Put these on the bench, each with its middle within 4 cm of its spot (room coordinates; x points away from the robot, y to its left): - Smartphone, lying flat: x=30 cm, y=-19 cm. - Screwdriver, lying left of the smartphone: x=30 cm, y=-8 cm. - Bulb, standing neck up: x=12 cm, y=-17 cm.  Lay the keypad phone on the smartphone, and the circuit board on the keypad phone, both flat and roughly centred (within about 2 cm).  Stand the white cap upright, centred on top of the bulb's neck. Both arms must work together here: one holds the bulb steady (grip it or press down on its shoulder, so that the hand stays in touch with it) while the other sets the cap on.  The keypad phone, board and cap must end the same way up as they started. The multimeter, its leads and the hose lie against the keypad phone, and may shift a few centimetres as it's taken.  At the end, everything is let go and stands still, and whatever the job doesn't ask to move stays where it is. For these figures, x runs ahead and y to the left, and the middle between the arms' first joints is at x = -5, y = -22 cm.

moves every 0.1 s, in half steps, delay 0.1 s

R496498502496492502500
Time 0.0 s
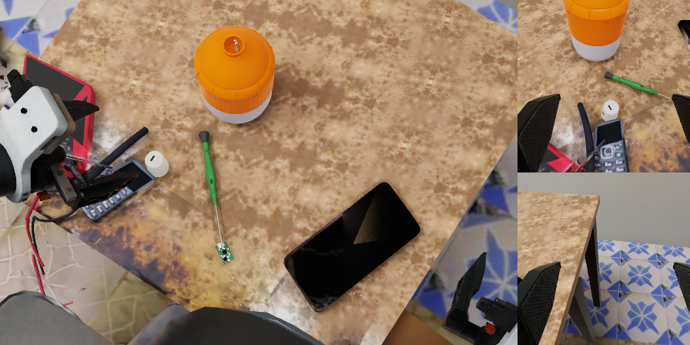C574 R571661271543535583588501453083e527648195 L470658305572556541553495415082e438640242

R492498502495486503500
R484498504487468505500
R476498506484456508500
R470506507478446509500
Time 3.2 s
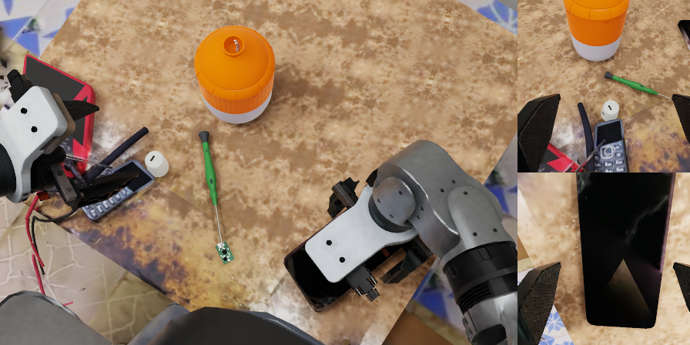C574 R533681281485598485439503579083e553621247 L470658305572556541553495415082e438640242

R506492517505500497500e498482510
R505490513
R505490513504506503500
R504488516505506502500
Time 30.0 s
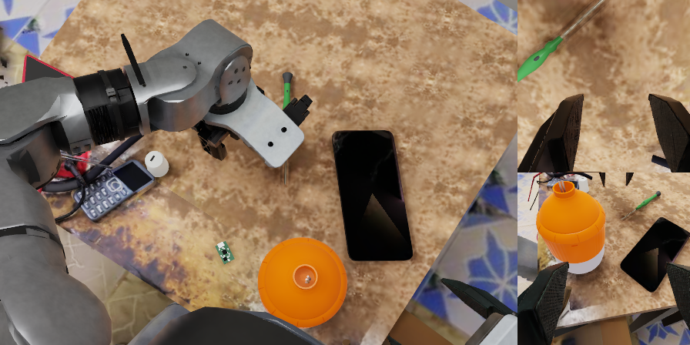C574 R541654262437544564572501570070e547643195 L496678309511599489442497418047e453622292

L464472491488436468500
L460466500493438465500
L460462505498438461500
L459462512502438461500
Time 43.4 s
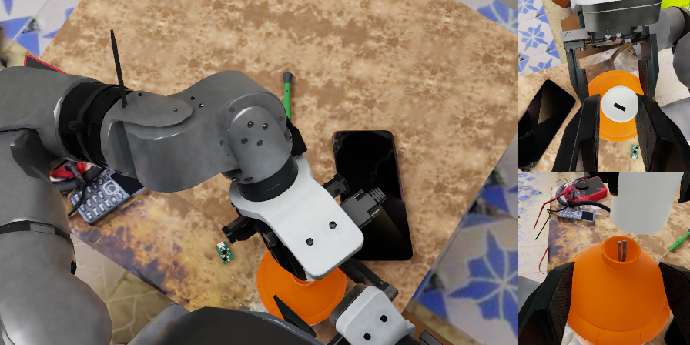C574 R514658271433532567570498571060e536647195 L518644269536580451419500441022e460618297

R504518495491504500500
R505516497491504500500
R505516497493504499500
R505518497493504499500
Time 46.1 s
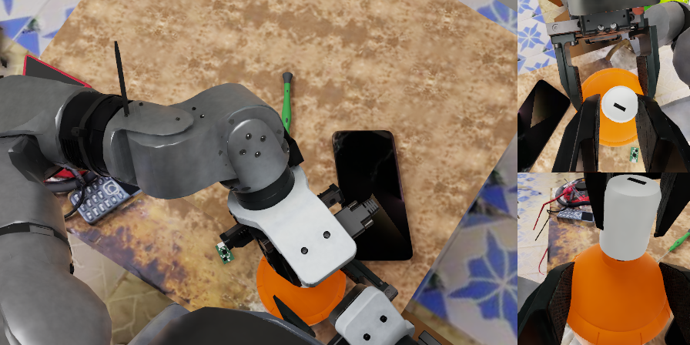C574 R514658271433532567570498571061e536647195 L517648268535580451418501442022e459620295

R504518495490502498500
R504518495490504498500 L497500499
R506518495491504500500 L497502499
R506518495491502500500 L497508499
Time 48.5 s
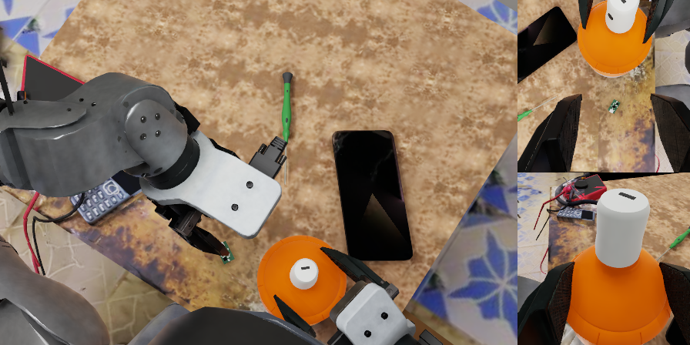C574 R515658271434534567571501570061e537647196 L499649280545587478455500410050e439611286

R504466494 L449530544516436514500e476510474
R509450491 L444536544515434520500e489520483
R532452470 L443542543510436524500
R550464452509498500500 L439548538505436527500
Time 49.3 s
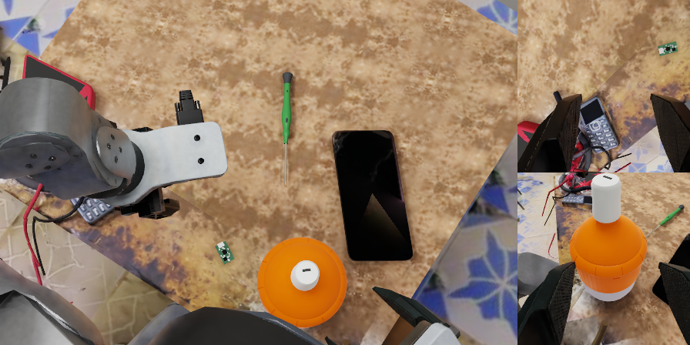C574 R530654260435541564571504570061e543642190 L481663297519597517527512404050e436612284

R579498513500500491500e554480517 L451566532489446526500e516490519
R561502514501500493500e547478512 L453570522488454524500
R530496510 L467558506488472515500
R512490510507500501500 L475540499492484511500
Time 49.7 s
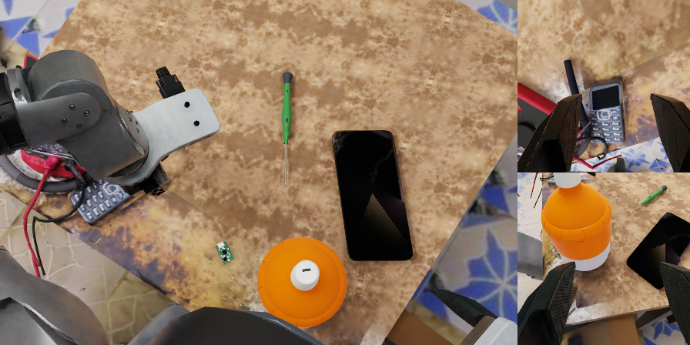C574 R541656261436546562571504570061e550639192 L475673302503599515551512415050e438611286

R504486507506500499500 L486518503498494505500
R504486507508500498500 L494508501
R504486507508500498500 L497504499
R502486508508500498500 L498502496
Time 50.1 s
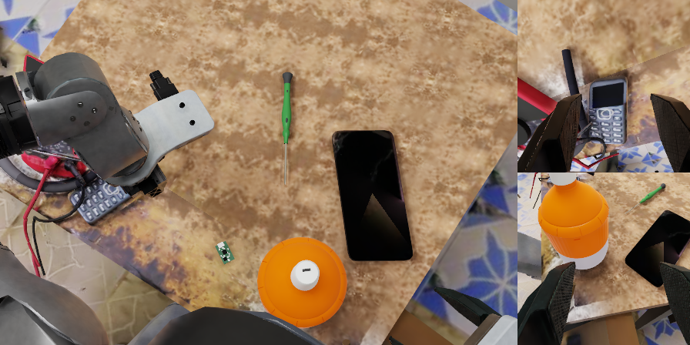C574 R541656261436545562572505570061e550639192 L474675303500599515552513416050e439613286

R502486508508500498500 L498502496
R502486508508500498500
R502486508508498498500
R502486508508498498500
R502486508508498498500
R504486507508500498500
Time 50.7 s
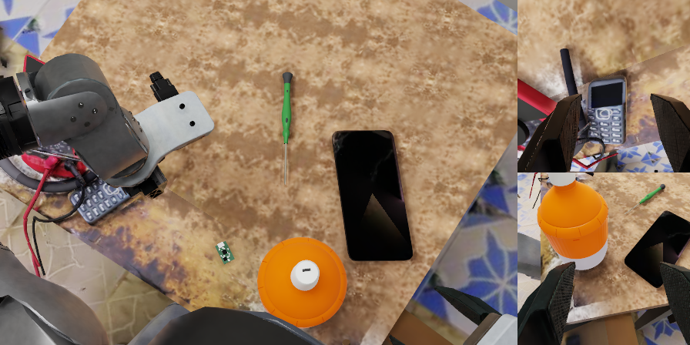C574 R541656261436545562572505570061e551639192 L474676303500599515553513416050e439613286

R504486507508500498500
R504486507508500498500
R504486507508500498500
R504486507508500498500 L496508500498498501500
R504486507508500498500 L494518501
R503488505508500498500 L490528503
R500492504 L490534503498496501500
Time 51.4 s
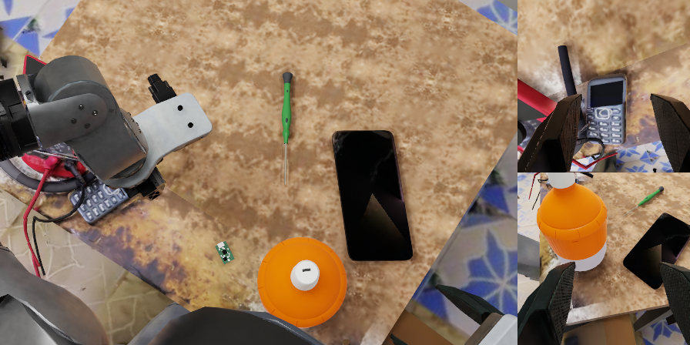C574 R542655262436544563572503570061e551639192 L473678302499599514553512416050e439614286

R499494503 L491534505
L489534505
L491530505
L493526504
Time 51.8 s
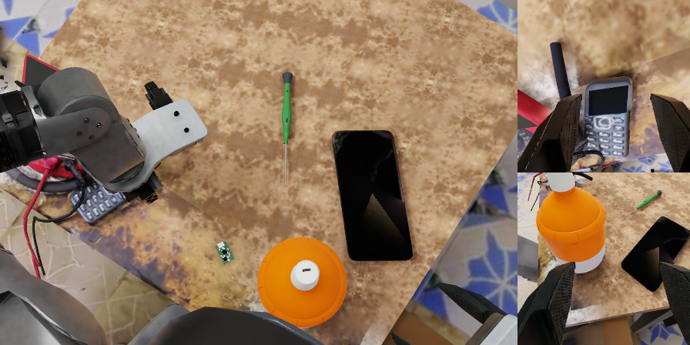C574 R541654262436544564571502570061e550639192 L471683303499599513554511417050e439617285

L497520504
L496516502
L498514501
L500512500
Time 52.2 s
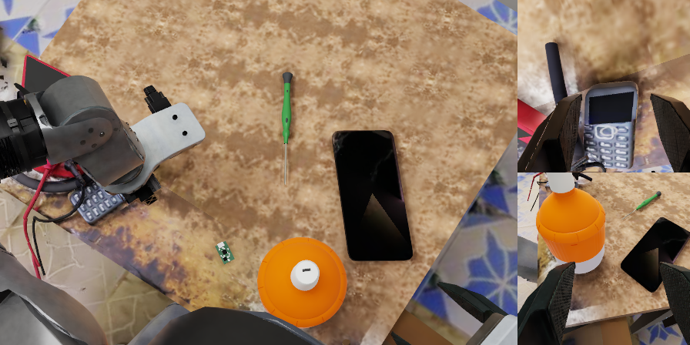C574 R541654262436543564571502570061e550639192 L471686303499599513554511417050e439619284

L499508498
L499504498
hold
hold
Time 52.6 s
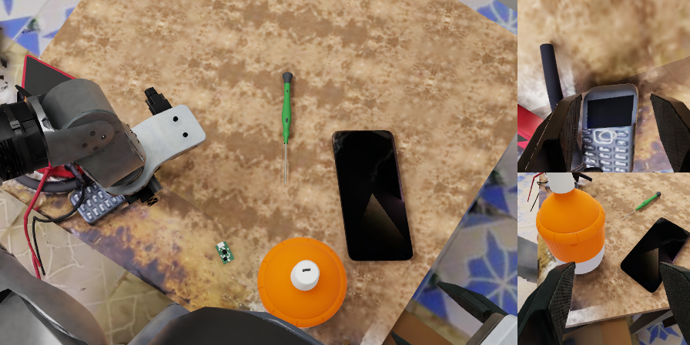C574 R541654262436543564571502570061e550639192 L471687303499599513555511417050e439619284

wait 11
L497500504
L497500504
L496500505
L495500503
L494500501
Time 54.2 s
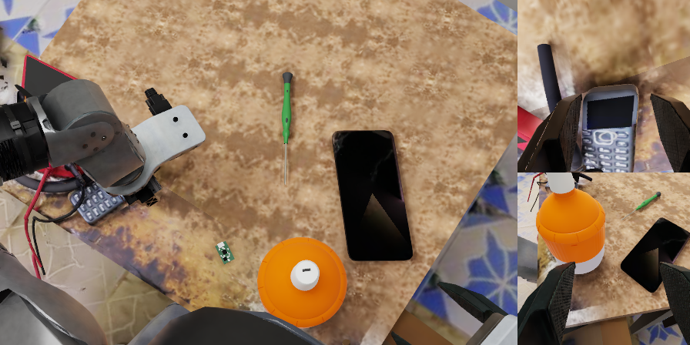C574 R541654262436543564571502570061e550639192 L471687303500599513554511417050e439619284

L493502499
L494502501
hold
hold
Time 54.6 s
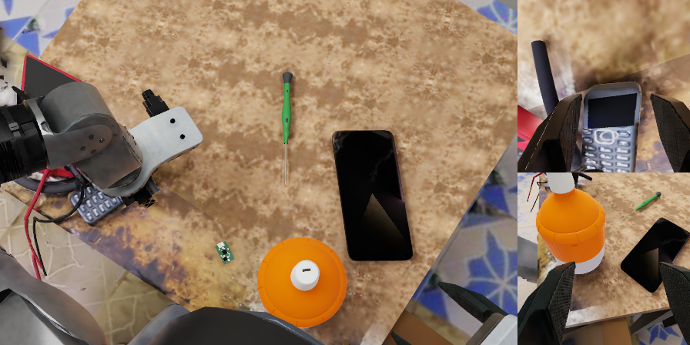C574 R541654262436543564571502570061e550639192 L470688303499599513554511417050e439619284

hold
hold
hold
hold
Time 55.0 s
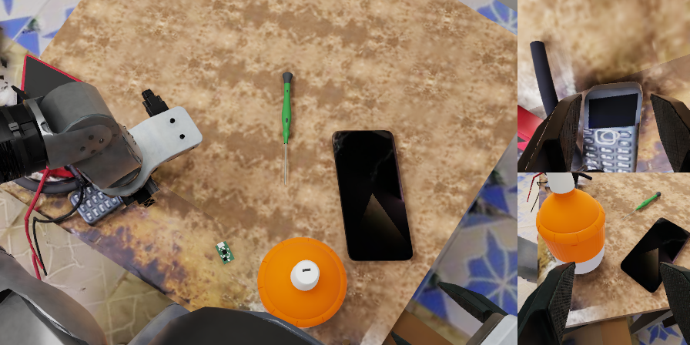C574 R541654262436543564571502570061e550639192 L470688303499599513554511417050e439619284

hold
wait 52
L503500496497500499500
L504500494
L505498493486506491500
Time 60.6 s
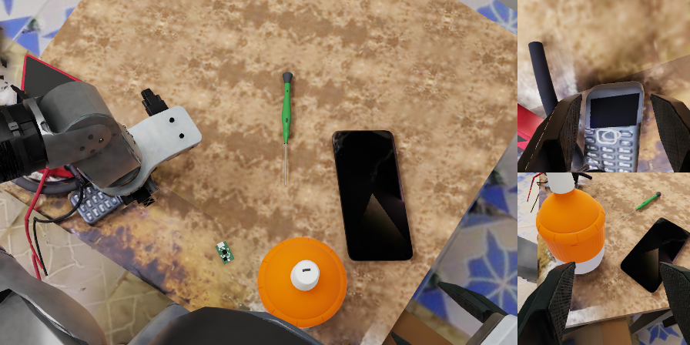C574 R541654262436543564571502570061e550639192 L470688303499599513554511417050e439618284

L505498493477512485500
L501498497483510489500
L502502499493506495500
L502502499497502499479
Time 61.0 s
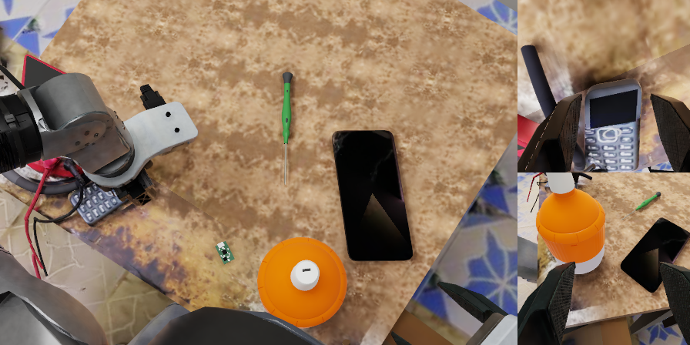C574 R541654262436543564571502570061e550639192 L470687302505600504551500414050e438617285

L501502497497500499479
L503500496497500499487
L504500498499500498490
L504502498499500498490
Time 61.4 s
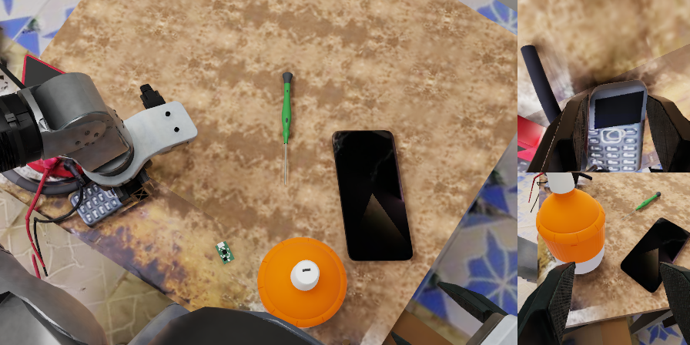C574 R541654262436543564571502570061e550639192 L470687302505600503550500414039e439617285

L504500498499500498490
hold
hold
L503502496
L503502496
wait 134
L503500501
L505498502
L511498503
L514498506
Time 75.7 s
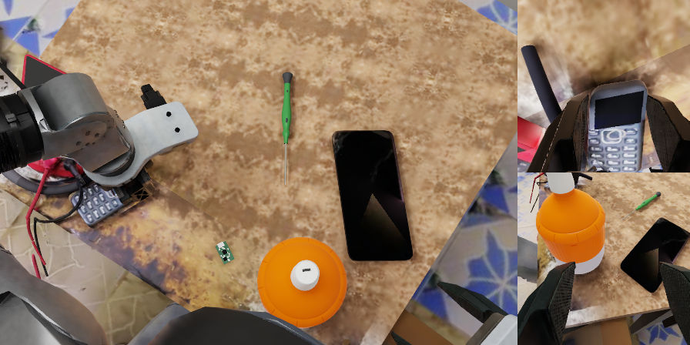C574 R541654262437543564572502570061e550639192 L470687302505600503550500413039e439617285

L522498507
L526498511
L537484519
L544472525501494502490
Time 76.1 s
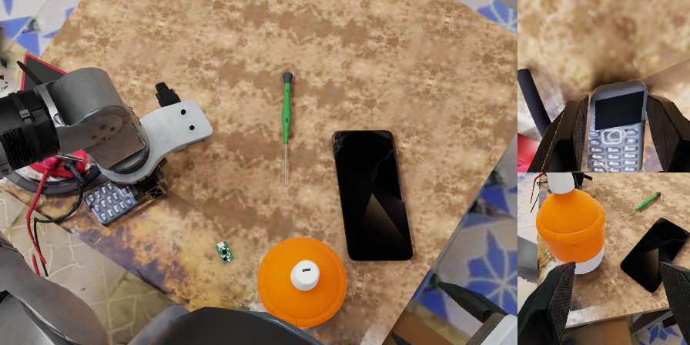C574 R541654262437543564572502570061e550639192 L477687303508600502550497413039e443620287

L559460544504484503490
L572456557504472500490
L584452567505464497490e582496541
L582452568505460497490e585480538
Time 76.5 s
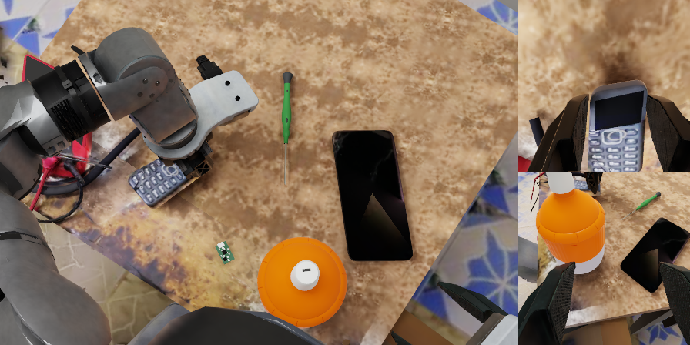C574 R541654262437543564572502570061e550639192 L492681311509599505559498419035e455623292

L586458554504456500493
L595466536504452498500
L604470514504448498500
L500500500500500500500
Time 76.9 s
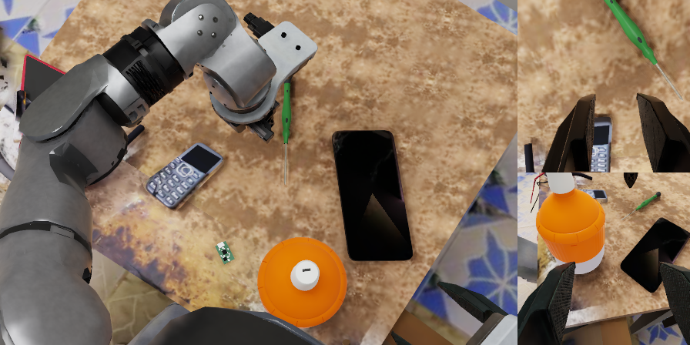C574 R541654262437543564572502570061e550639192 L508676317508599510575501434029e469624295

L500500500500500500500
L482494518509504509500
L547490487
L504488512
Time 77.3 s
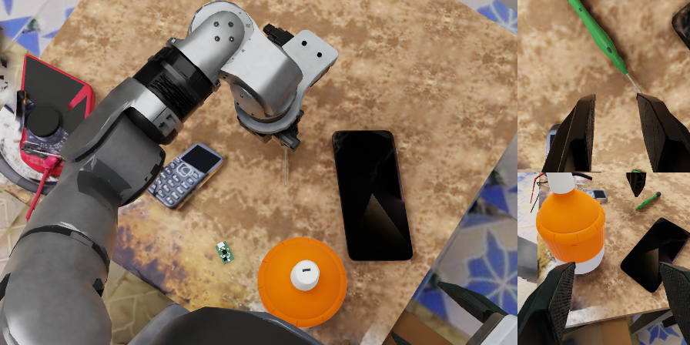C574 R541654262437543564572502570061e550639192 L511678315508599508578499437029e475629293

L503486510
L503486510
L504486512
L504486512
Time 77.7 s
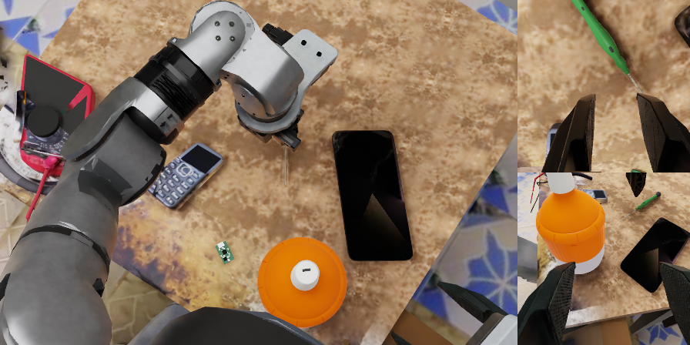C574 R541654262437543564572502570061e550639192 L511678315507599508578499437029e475629293

L504486512
L489484505511508495533
L476482501516514492533
L451476492523526479521
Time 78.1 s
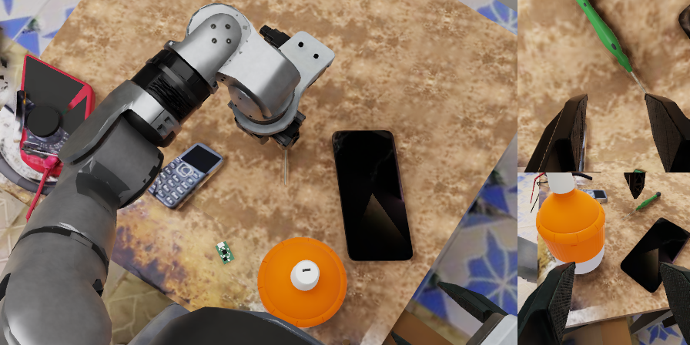C574 R541654262437543564572502570061e550639192 L508679313509599508576499435058e471631292

L465472502522520482500
L487470509517514489500e446482505
L519476506507508492500e487478514
L505486509506502499500
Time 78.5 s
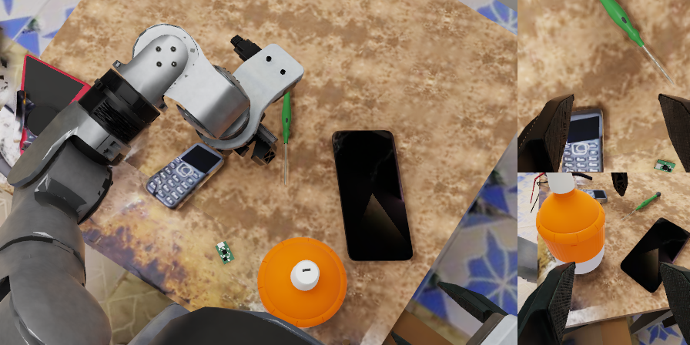C574 R541654262437543564572502570061e550639192 L503677313516598515571499429062e462633289

L509490504
L504488507
L502488508
L502488508
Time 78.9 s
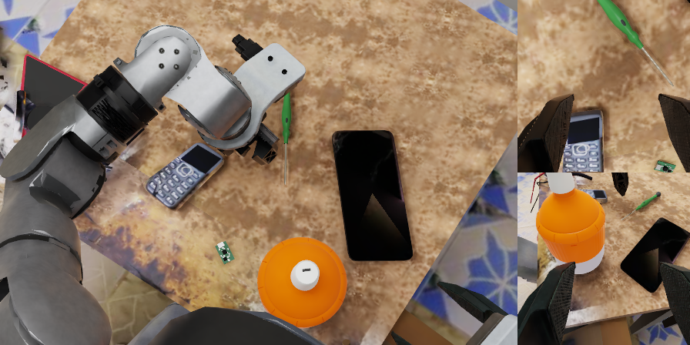C574 R541654262437543564572502570061e550639192 L504677313517597515570498429062e461632290

L500488509
L500488509
L500488509
L500488509
L500488509
L502490508
L502490508
L502494504
L502494504
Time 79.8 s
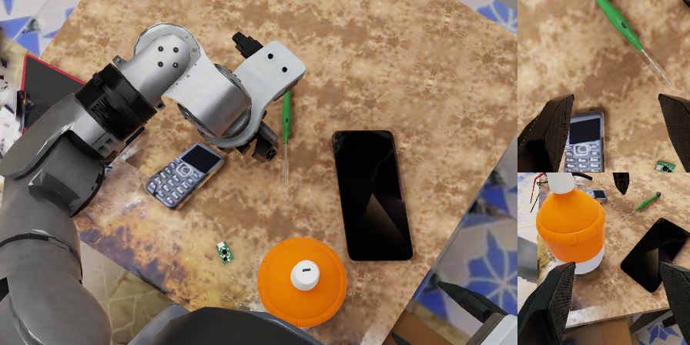C574 R541654262437543564572502570061e550639192 L504676313518597516570499429062e460632289

L502494504
L500496504
L500496504
L500496504
L500496504
L500496504
L500496504
L500496504
L500496504
L493498499506506495500
L485498497511510490500
L464498491522518482500
L451496487527522475500e394496447
L433490487527510482500e387478446
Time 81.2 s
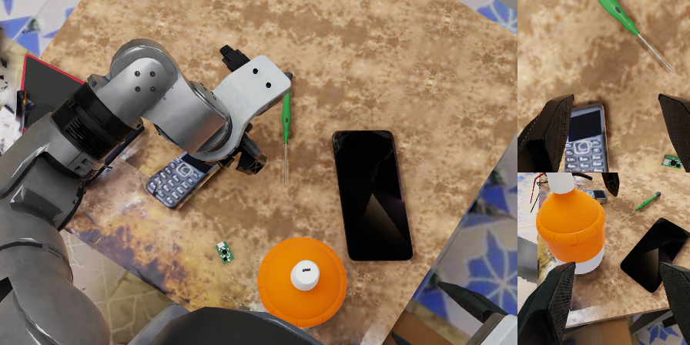C574 R541654262437543564572502570061e550639192 L497679308528595518564496423062e452633284

L437482487521498489500
L461490477507490492500
L457498486504484500500
L471504492501488502500e473482482
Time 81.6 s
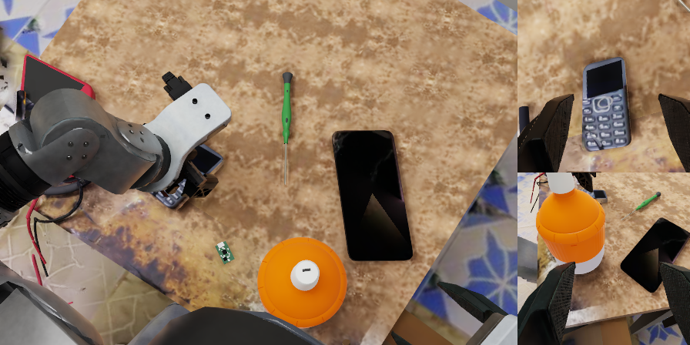C574 R541654262437543564572502570061e550639192 L488678305530592525565500424062e439631276

L478508496501490502500e479482490
L490504498
L495504496
L496502500
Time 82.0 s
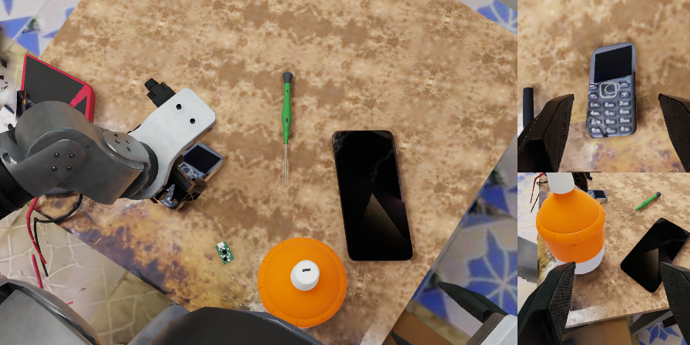C574 R541654262437543564572502570061e550639192 L485679304528592527569500428062e436629274

L496502500
L493504499
L493504499
L493502499
L494502501
L494502501
L493502499
L493502499
L493502499
L493502499
L491516500
L492528502
L489538505
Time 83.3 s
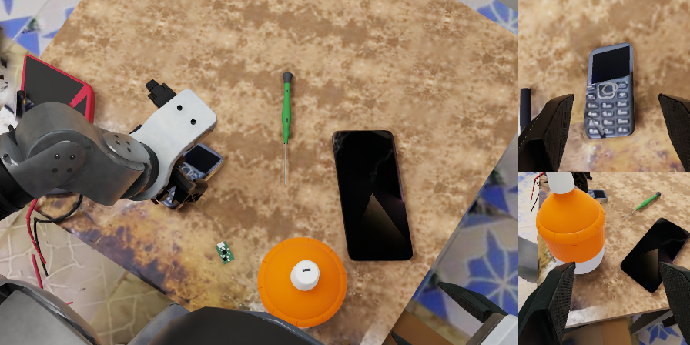C574 R541654262437543564572502570061e550639192 L485680304529592527569500427062e436629274

L488544504
L490538503
L491532500
L491524500
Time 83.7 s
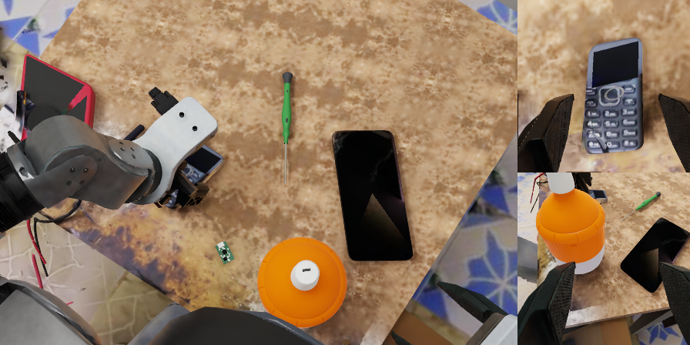C574 R541654262437543564572502570061e550639192 L485685305529592527569500428062e436631273

L491520500
L491516500
L493514499
L493510499499500503460
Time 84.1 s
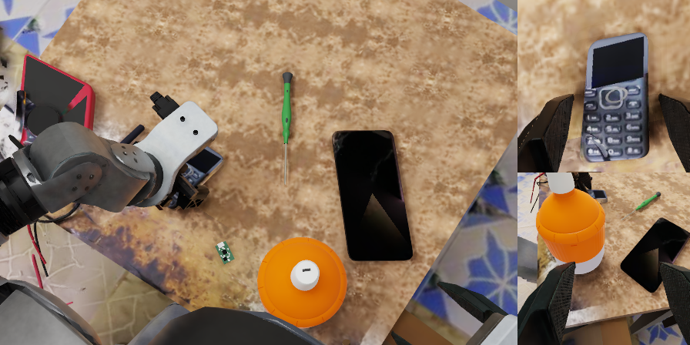C574 R541654262437543564572502570061e550639192 L485688305528592527569500428062e437632272

L493506499499500503460
L493504499499500503460
L491504500499500503460
L491504500499500503460
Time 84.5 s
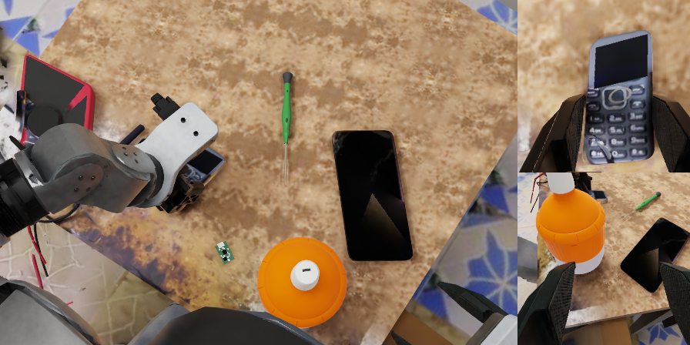C574 R541654262437543564572502570061e550639192 L485688304529592527569500428045e437632272

L491504500501500502460
L491504500
L491504500
L491504500
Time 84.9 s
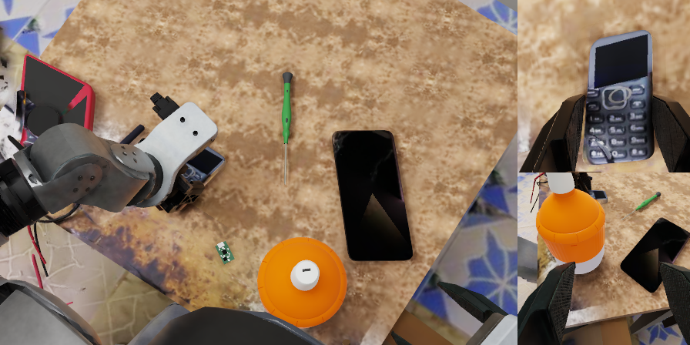C574 R541654262437543564572502570061e550639192 L485688305529592526569499427045e437632272

L491504500
L493504499
L493504499
L493504499
L493504499
L493504499
L493504499
L493504499
L493502499
L495502498
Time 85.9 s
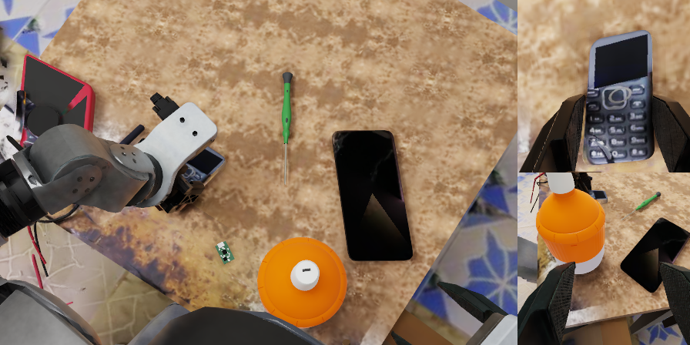C574 R541654262437543564572502570061e550639192 L485688305530592527569499427045e437632272

L495502498
L495496498
L495492498
L495476498
L502460499
L531448504499504498490
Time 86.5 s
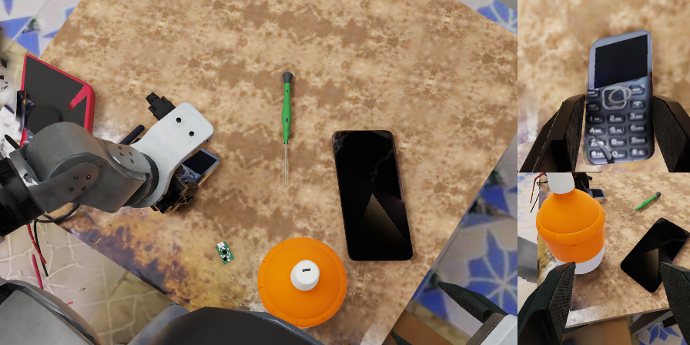C574 R541654262437543564572502570061e550639192 L483686304527593527569501427045e437631274

L560446507500508496490
L587460507497514495490
L592480504496516497490
L598494499494518501490
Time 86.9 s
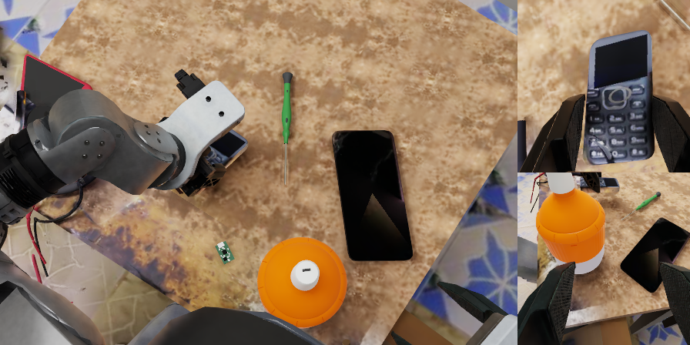C574 R541654262437543564572502570061e550639192 L496678308531591527564501423045e445632280

L597500495495518503490e579502549
L597502488495518503490e579496540
L596502485496516502490
L601502473496514500490
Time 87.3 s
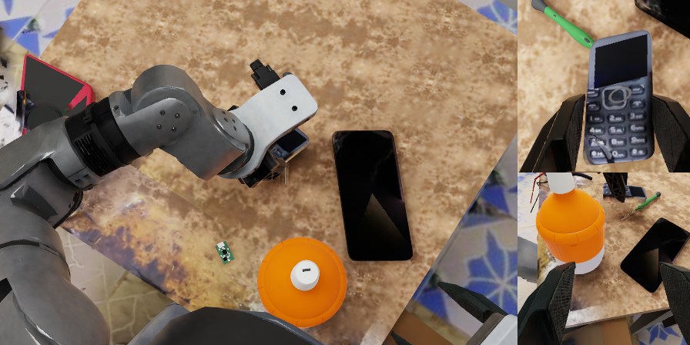C574 R541654262437543564572502570061e550639192 L514678307533592523555501416045e460634288

L598500472496512500490
L598500468498512501490
L597500466499512503490
L584512470501510502490
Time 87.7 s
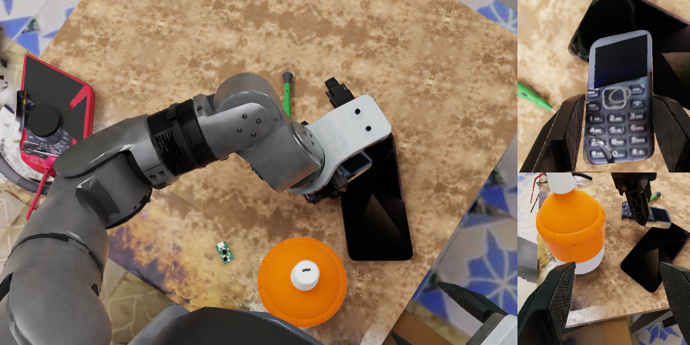C574 R541654262437543564572502570061e550639192 L529678302533592518549500413045e473634289

L570524478500508500490
L542528490
L526524498
L515514503
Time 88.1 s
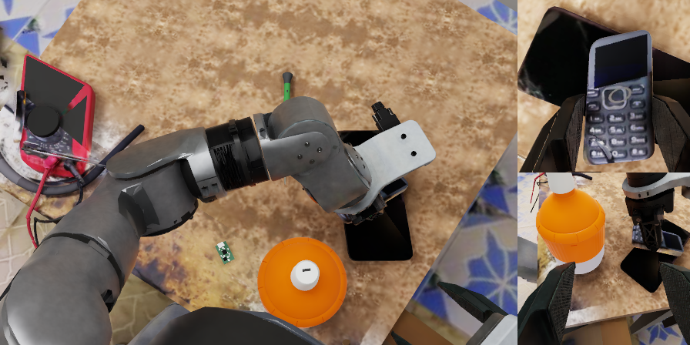C574 R541654262437543564572502570061e550639192 L537684299532593517546501411045e482634287

L516508501
L514504497
L511504495
L506504495500502500519
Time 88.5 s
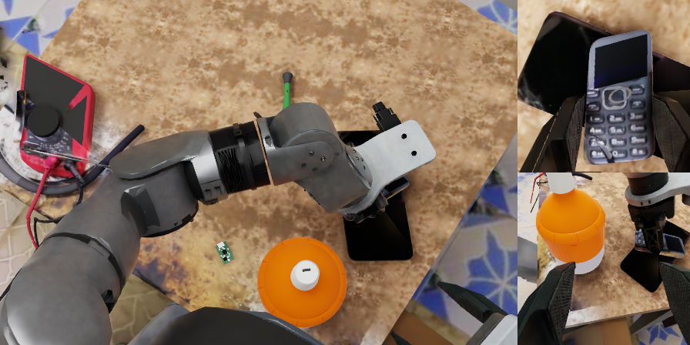C574 R541654262437543564572502570061e550639192 L539685300534592519546501411044e483634287

L505504493500502500519
L504502494498502501516
L502502495
L500502496
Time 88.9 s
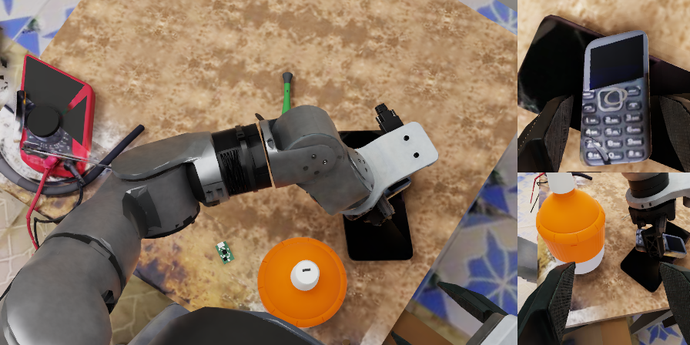C574 R541654262437543564572502570061e550639192 L539686299534592518546501411061e483634287

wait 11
L500502496
hold
hold
hold
L501486497
L500470496
L497434495501508497500
L504402494501516488500
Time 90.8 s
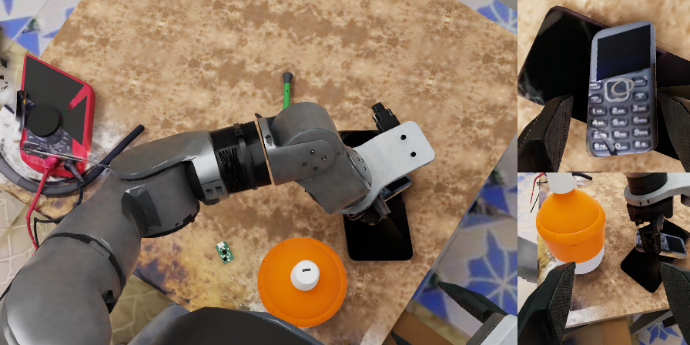C574 R541654262437543564572502570060e550639192 L537684299531593519546502411061e482634287

L490412494504536478471
L479434490505552470471
L469460491509562466482
L470472486507566465500
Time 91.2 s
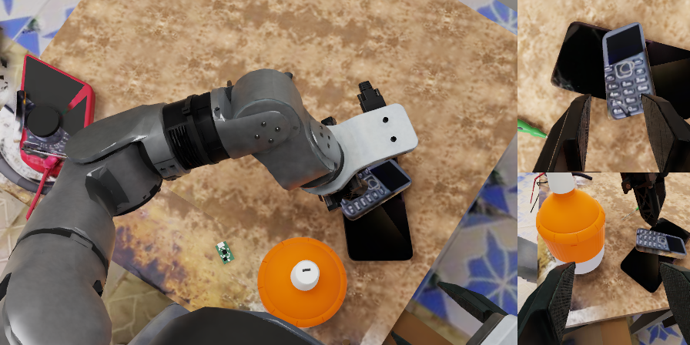C574 R541654262437543564572502570060e550639192 L530673301546588512525500403033e470629292

L473478482504568464500
L475478481501568463500
L471482474499570467500
L464482474498572470500
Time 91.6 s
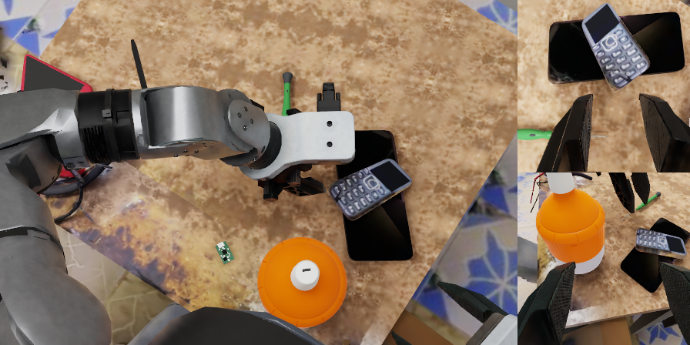C574 R541654262437543564572502570060e550639192 L522672298561578491488498401033e454623292

L456486471497572477500
L448490468500570482500
L441496460502570490500
L435500457503570496500
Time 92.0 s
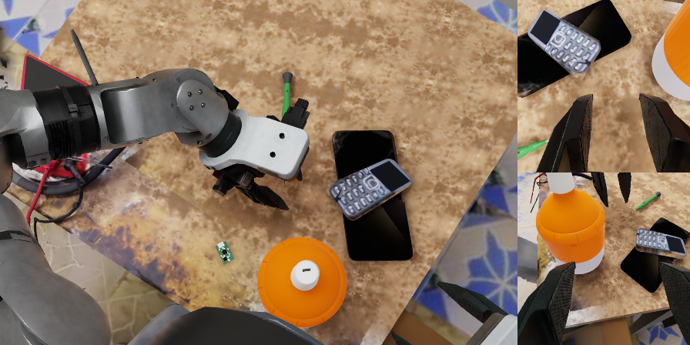C574 R541654262437543564572502570060e550639192 L512672292559572463448498414033e448620291

L432508452504568500500
L429514449508566503500
L439522455508556503500
L449528463507548501500
